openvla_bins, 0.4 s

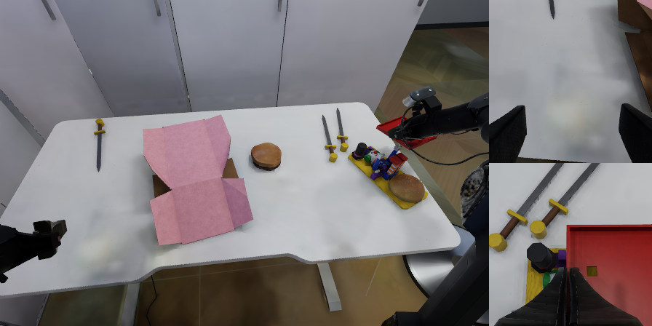R 413 -84 700, -30 9 95, 89 -32 32, 2. L -349 115 418, -14 -7 99, 98 -14 13, 70. Camera 607, 0 -65 -76

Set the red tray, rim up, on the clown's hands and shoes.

143 142 122 139 126 130 0 128 128 128 128 128 128 180
